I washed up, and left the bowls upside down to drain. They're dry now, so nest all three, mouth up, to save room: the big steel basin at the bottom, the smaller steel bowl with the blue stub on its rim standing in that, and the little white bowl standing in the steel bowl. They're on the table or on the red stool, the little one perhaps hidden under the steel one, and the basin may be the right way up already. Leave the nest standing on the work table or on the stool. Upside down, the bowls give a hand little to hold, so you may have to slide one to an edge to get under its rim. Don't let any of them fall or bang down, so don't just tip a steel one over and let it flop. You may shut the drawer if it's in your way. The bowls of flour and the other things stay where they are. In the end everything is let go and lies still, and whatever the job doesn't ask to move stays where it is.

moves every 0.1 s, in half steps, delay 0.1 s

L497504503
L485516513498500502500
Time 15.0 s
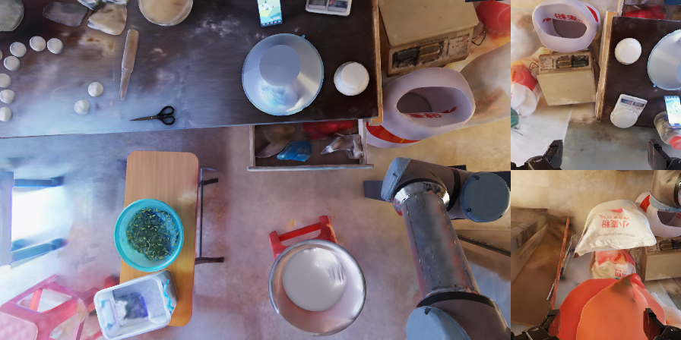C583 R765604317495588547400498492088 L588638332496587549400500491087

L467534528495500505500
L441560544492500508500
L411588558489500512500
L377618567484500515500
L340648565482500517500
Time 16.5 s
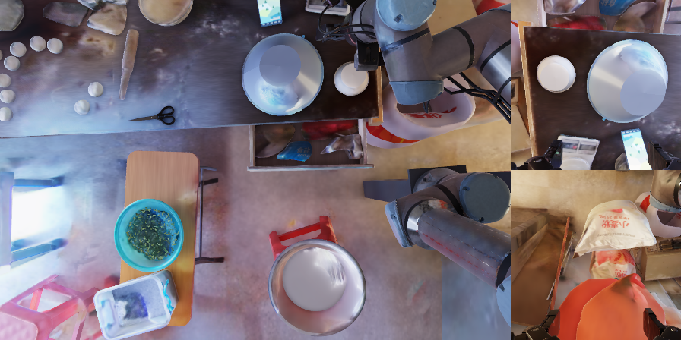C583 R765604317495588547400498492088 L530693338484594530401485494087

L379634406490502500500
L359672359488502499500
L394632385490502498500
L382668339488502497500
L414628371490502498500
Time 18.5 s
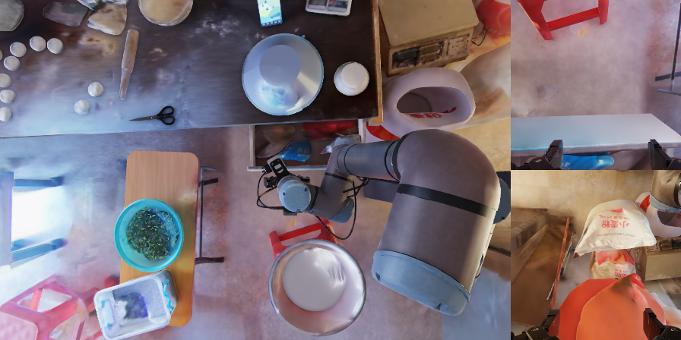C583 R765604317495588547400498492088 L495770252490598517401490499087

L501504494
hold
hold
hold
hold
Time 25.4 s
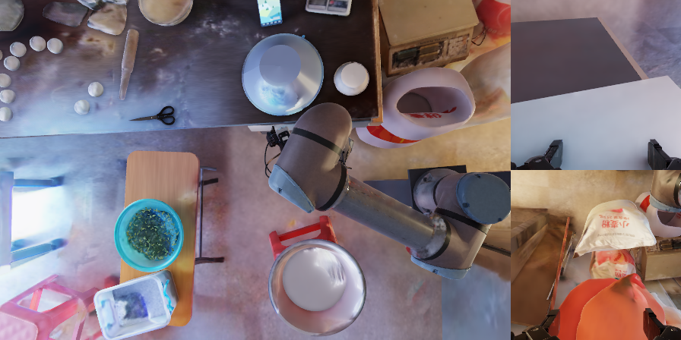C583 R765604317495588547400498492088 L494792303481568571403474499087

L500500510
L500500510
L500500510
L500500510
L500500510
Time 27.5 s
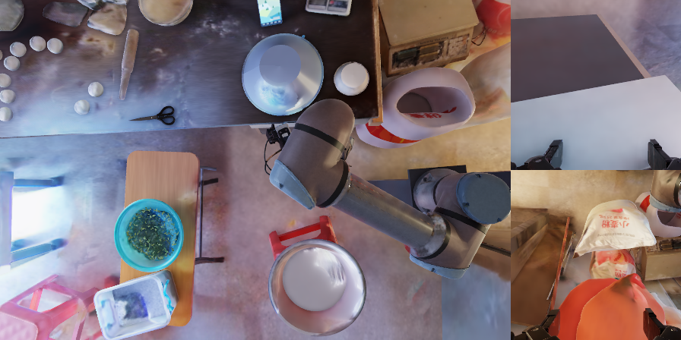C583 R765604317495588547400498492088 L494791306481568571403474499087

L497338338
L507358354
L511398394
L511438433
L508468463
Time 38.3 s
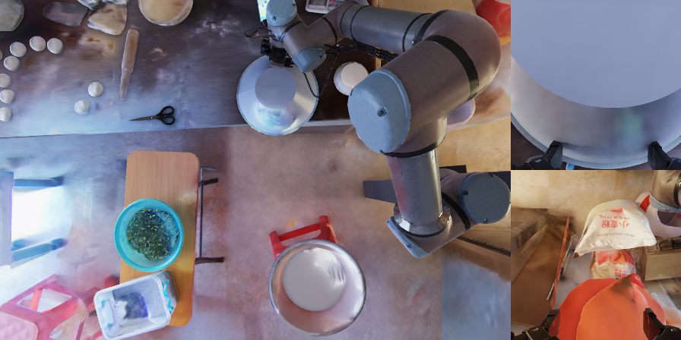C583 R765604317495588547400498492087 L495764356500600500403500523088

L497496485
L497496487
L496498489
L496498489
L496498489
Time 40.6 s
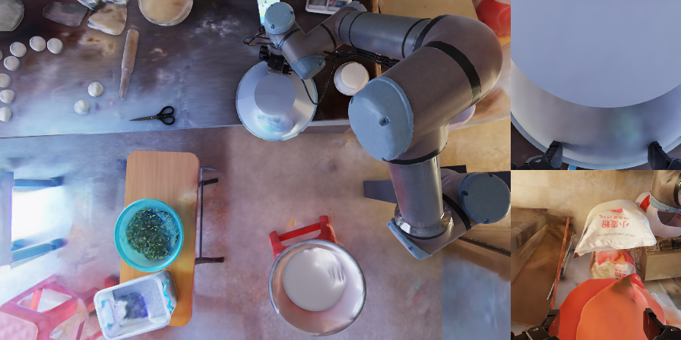C583 R765604317495588547400498492087 L494764351500600500403500523088

L499464496500502500460
L499458494
L499454494500500500463
L500454492500500500477
L500452492500500500492
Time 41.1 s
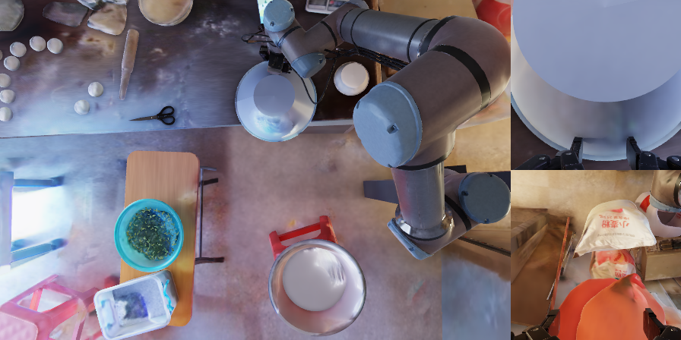C583 R765604317495588547400498492087 L494759350500600500403500524049

L499456494500500498493
L498456489
L497458487
L495456485
L494456480500502500500
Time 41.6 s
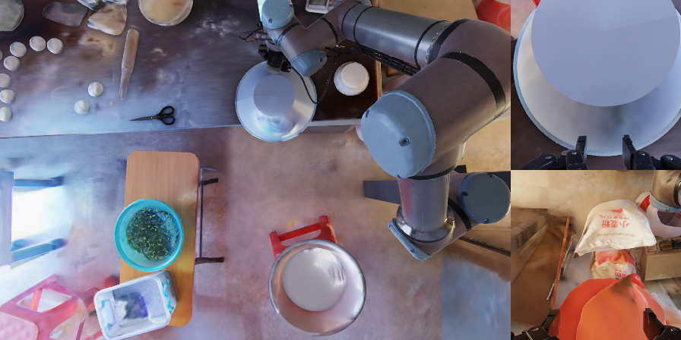C583 R765604317495588547400498492087 L494752348500600500403501524040

L495456478
L495458476
L495458476
L496462479
L496468472495500503500
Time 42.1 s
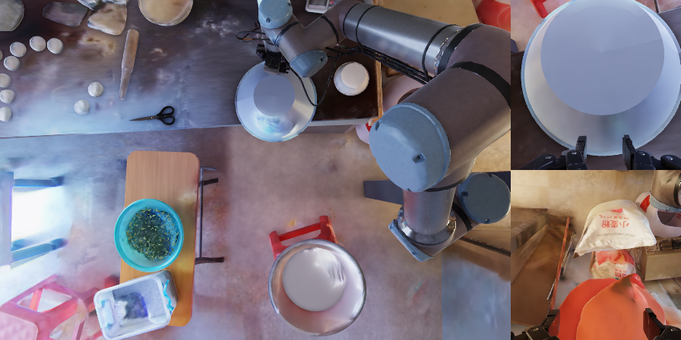C583 R765604317495588547400498492087 L493746345500600500403500525040

L495474466493502505500
L496480460492502508500
L495484456490504508500
L496486454490504510500
L496486454490504510500
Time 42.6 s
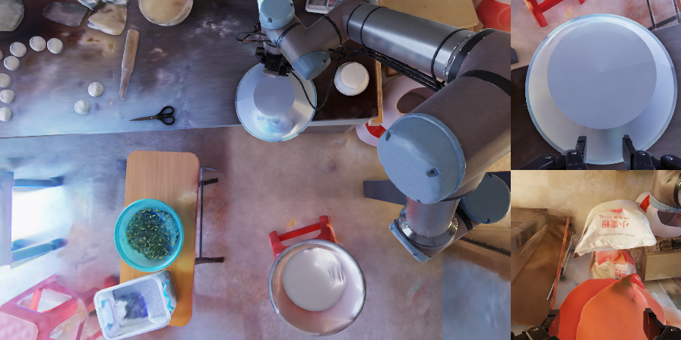C583 R765604317495588547400498492087 L492741340497600497403498526040

L496486452490504510500
L497488456490504508500
L497488456490506508500
L497488456490506508500
L498488454488506508500
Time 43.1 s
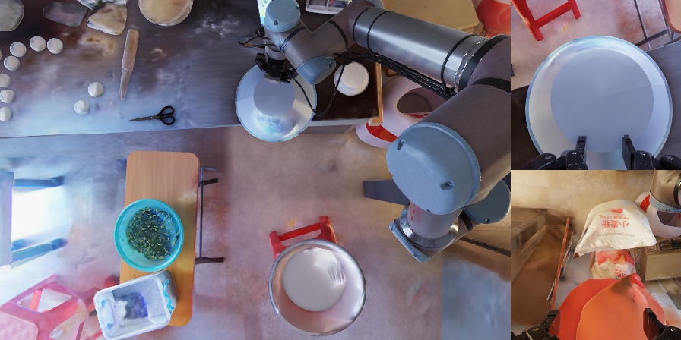C583 R765604317495588547400498492087 L491739332492599491404495528040

L498488454488506508500
L498488454488504510500
L498488454488504510500
L498490454488506510500
L498490454490506508500
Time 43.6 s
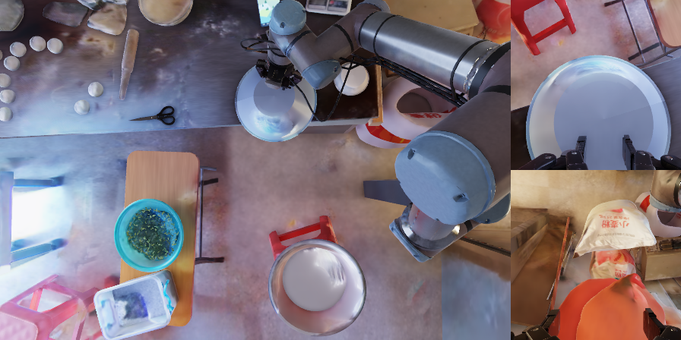C583 R765604317495588547400498492087 L490737326488598486405493530040

L498490454490506508500
L498488454488506508500
L498486454488504510500
L498486454488504510500
L498486454488506510500
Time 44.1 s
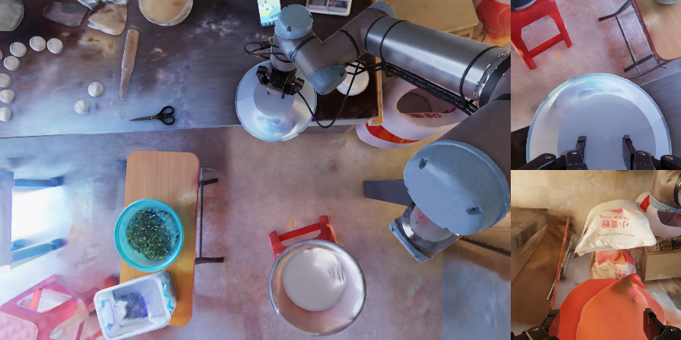C583 R765604317495588547400498492087 L490735318483596480406490534040

L498486454488506510500
L498486454488506510500
L497488456488506508500
L499486457488506508500
L499486457488506508500
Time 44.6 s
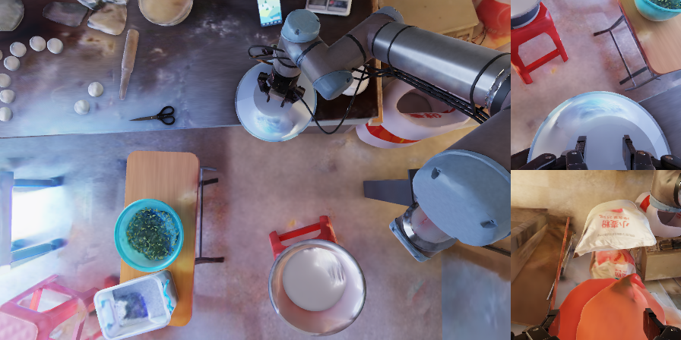C583 R765604317495588547400498492087 L489733311477594475408488537040

L499484457488506508500
L497484456488506508500
L498484454488506510500
L498484454488506510500
L498484454488506510500
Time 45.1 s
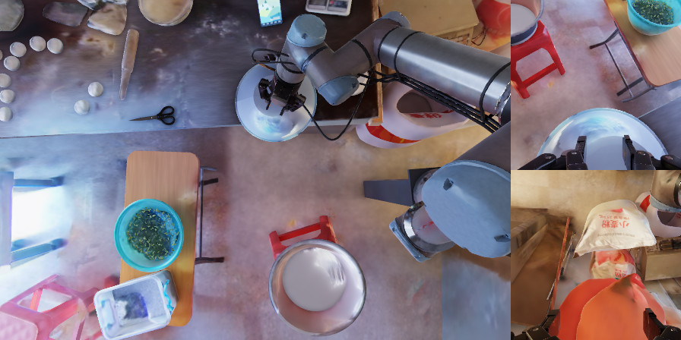C583 R765604317495588547400498492087 L489731304473592470409486540040

L499484457488506508500
L499484457488506508500
L499484457488506508500
L499484457488506508500
L499482457488506510500
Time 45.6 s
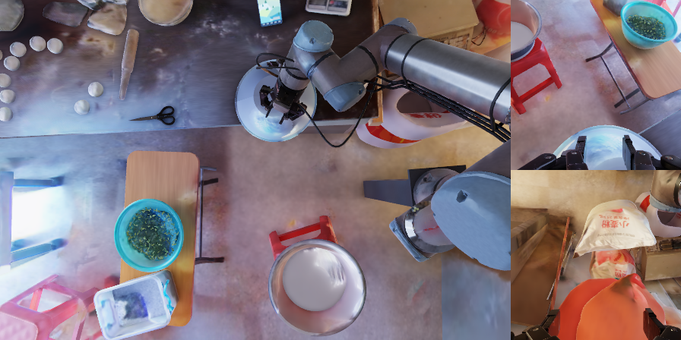C583 R765604317495588547400498492087 L488728297467588465412485544040

L499482457488506510500
L499482457488506510500
L499482457488506508500
L499482459488506508500
L498482461488506508500
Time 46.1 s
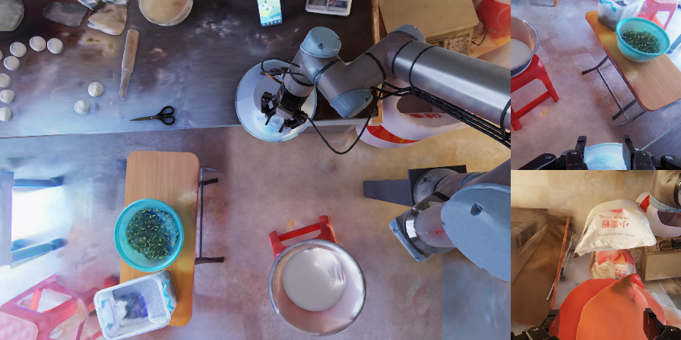C583 R765604317495588547400498492087 L488725290462584461414483548040

L500484463488506508500
L499484467490504506500
L500486471490504506500
L500488473491504504500
L501488478493504505500
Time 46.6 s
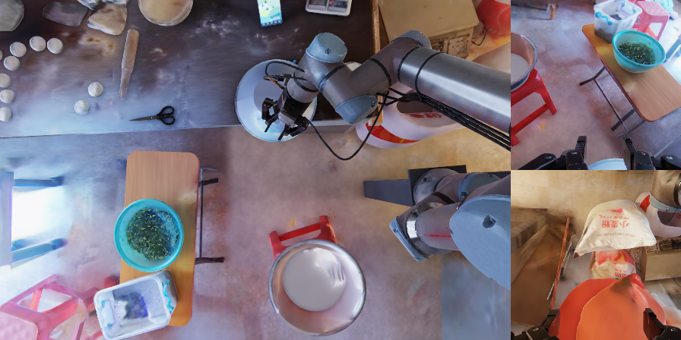C583 R765604317495588547400498492087 L488723284458580457416483551040

L500490480493504505500
L500490482493504505500
L500492484495502503500
L501492486495502503500
L501494488
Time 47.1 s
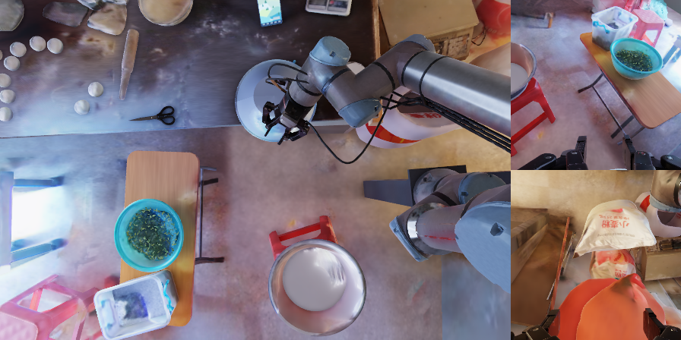C583 R765604317495588547400498492087 L488721281455577455417483553040

L501494488495502503500
L500496490
L500496490
L500496492
L502496492498502502500
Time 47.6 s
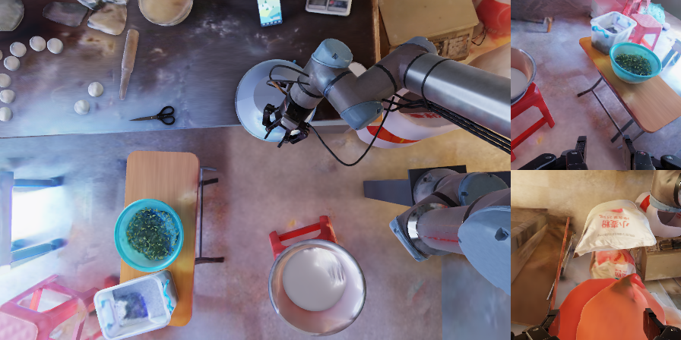C583 R765604317495588547400498492087 L488720279454576454417483554040

L501498494
L499498494
L499498494498502502500
L499498494
L499496494
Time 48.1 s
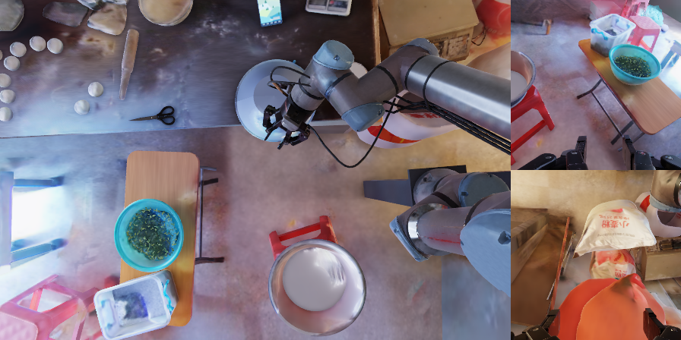C583 R765604317495588547400498492087 L488719277453575453418483554040

L499496494498502502500
L499496494
L499498494496502501500
L501498494
hold
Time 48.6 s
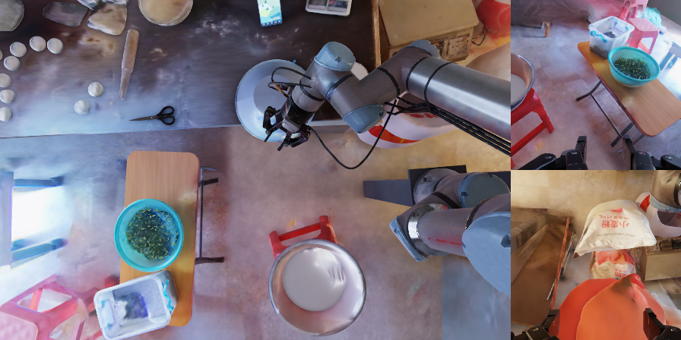C583 R765604317495588547400498492087 L487719276452574453419483555040

hold
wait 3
L496504499498500502500
L487514487493498505500
L470528469483496511500
L452546447472494516500
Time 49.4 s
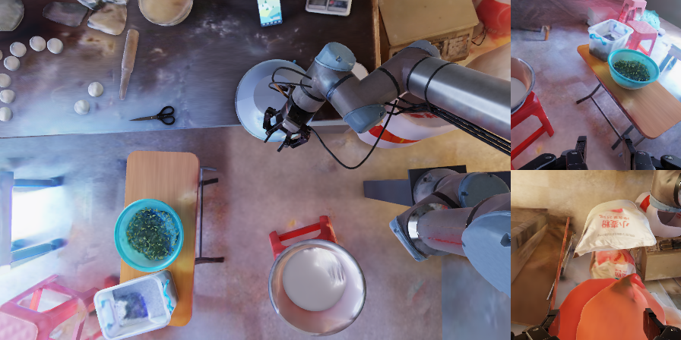C583 R765604317495588547400498492087 L487719275451572451419483556040

L437562423460494522500
L427576402451496526500
L421586384442498530500
L421594372433502534500
L428598363427506535500
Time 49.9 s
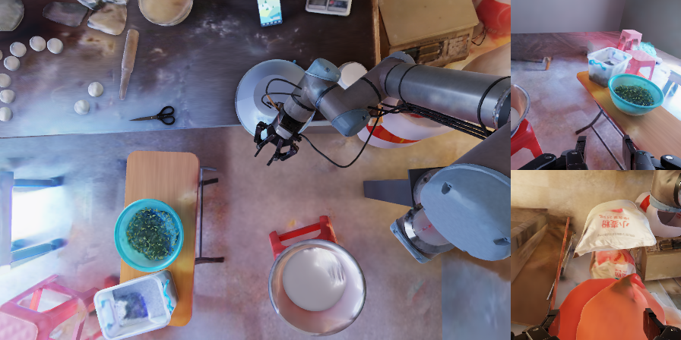C583 R765604317495588547400498492087 L479727266446557438419486557040

L438600362422512536500
L452602365421518536500
L469604372421524532500
L484604384422532528500
L502604396425536523500
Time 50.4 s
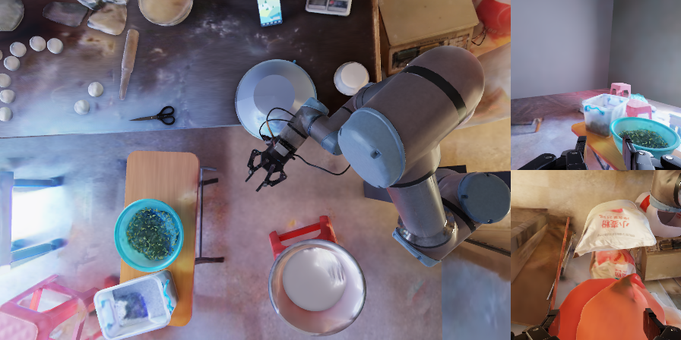C583 R765604317495588547400498492087 L468743244434514426425497566040

L519604412431540518500
L535602426436542513500
L546598440443542508500
L551590452452540506500
L553580463461536502500
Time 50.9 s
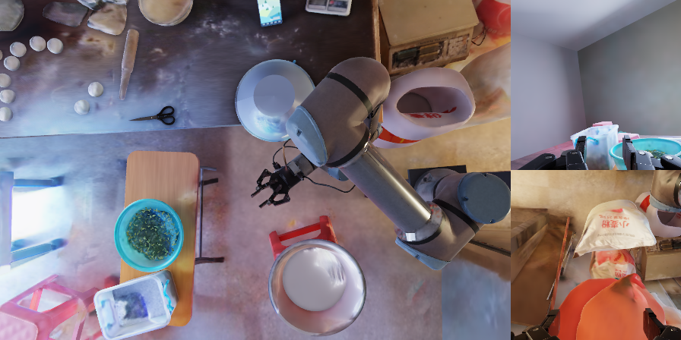C583 R765604317495588547400498492087 L471758231420483442440516578040

L549566472469530499500
L539550480478522499500
L527532488486514499500
L516520491492508500500
L510510494
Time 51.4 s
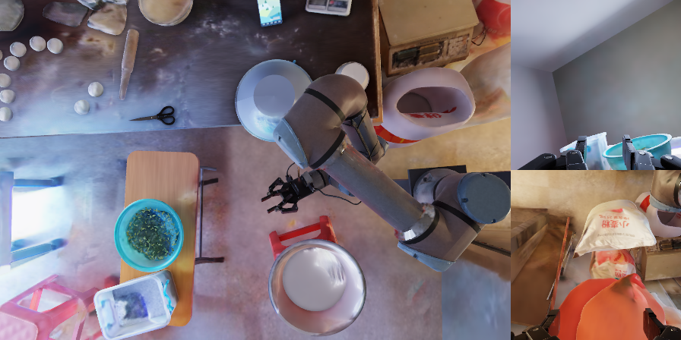C583 R765604317495588547400498492087 L477767227413475457451528583040

L505506495
L503504495
L501502496
L501502496
hold
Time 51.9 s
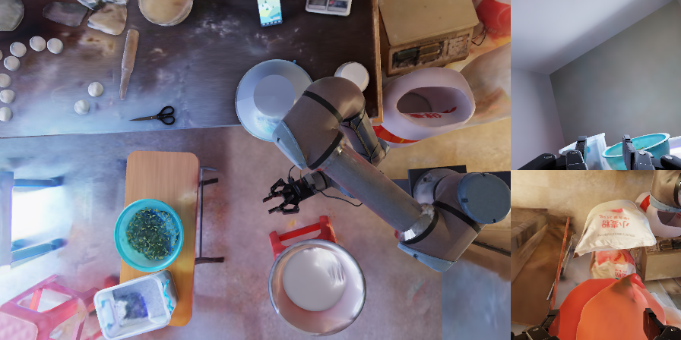C583 R765604317495588547400498492087 L478768227412474459453530583040

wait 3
L497500505500502500500
L491500521497508503500
L482502543492514510500
L474502570486524517500
L473504596480532524500
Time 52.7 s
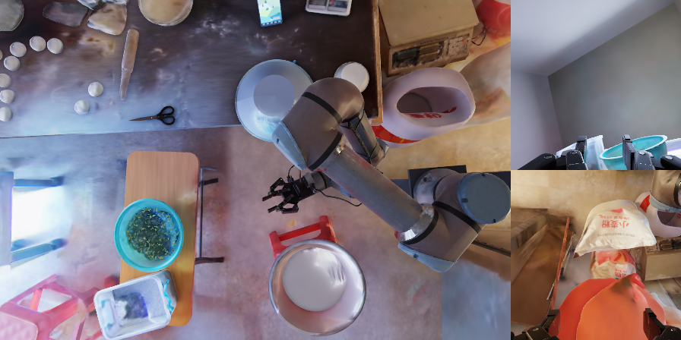C583 R765604317495588547400498492087 L477768229412472462454530584040

L475504622474540533500
L486506640469546540500
L503508654463550547500
L526512663460552553500
L552516665455552558500
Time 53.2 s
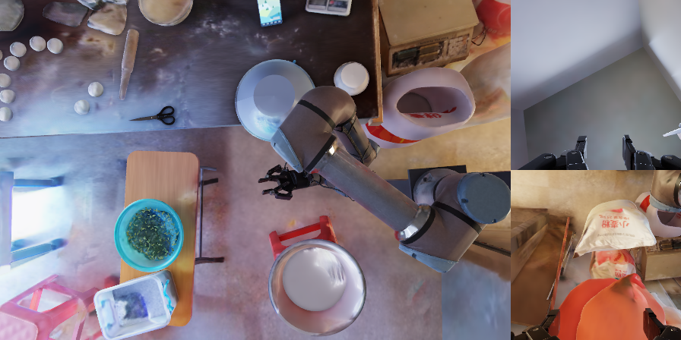C583 R765604317495588547400498492087 L474769247413453486467535588040

L577524662454550562500
L599534655451548563500
L616544642453544565500
L628552626456538562500
L630556608459532558500
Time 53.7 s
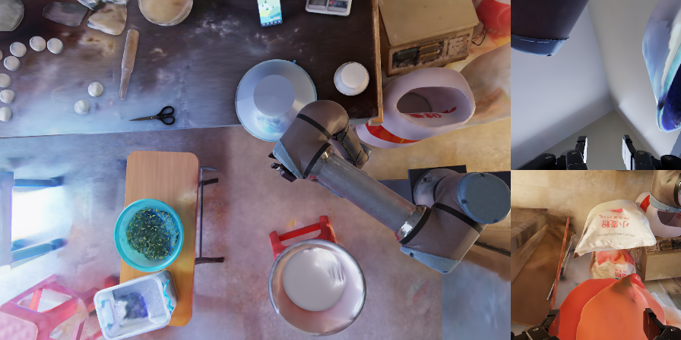C583 R765604317495588547400498492087 L485773271433429521477547585040

L622556588464526552500
L605552570470522543500
L580540548477516532500
L553528530485510521500
L531516517491506512500
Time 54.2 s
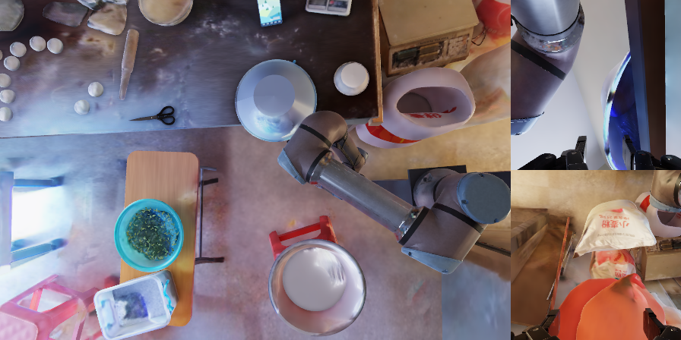C583 R765604317495588547400498492087 L500780283455421541476555580040

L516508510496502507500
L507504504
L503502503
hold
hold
